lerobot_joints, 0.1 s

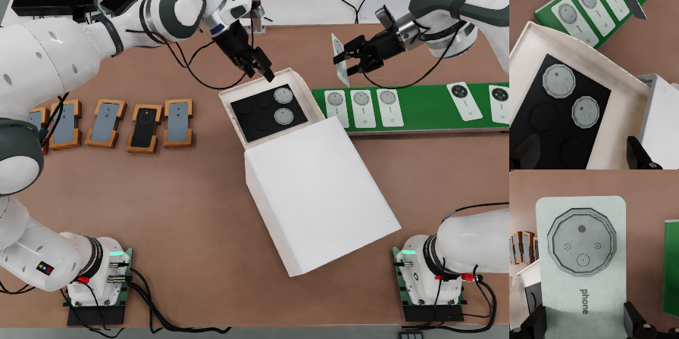R joints -7 3 19 -122 57 122 -23, 532 -249 292, 0 74 -67, 2 -67 -74, 73. L joints -30 16 -13 -94 -33 117 14, 449 -7 360, -22 -53 -82, -59 -60 54, 81. Camera -76 3 1047, 35 2 -94, -1 -100 -2
{"right_j1.pos": -6.7, "right_j2.pos": 3.5, "right_j3.pos": 18.8, "right_j4.pos": -122.4, "right_j5.pos": 56.5, "right_j6.pos": 122.0, "right_j7.pos": -23.3, "right_grip.pos": 82, "left_j1.pos": -29.5, "left_j2.pos": 15.9, "left_j3.pos": -12.7, "left_j4.pos": -94.0, "left_j5.pos": -32.8, "left_j6.pos": 117.3, "left_j7.pos": 13.5, "left_grip.pos": 91}

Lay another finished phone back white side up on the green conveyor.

{"right_j1.pos": -8.7, "right_j2.pos": 1.8, "right_j3.pos": 15.8, "right_j4.pos": -126.4, "right_j5.pos": 43.1, "right_j6.pos": 123.7, "right_j7.pos": -20.2, "right_grip.pos": 71, "left_j1.pos": -38.8, "left_j2.pos": 25.0, "left_j3.pos": -11.9, "left_j4.pos": -78.2, "left_j5.pos": -11.3, "left_j6.pos": 108.0, "left_j7.pos": 2.8, "left_grip.pos": 81}
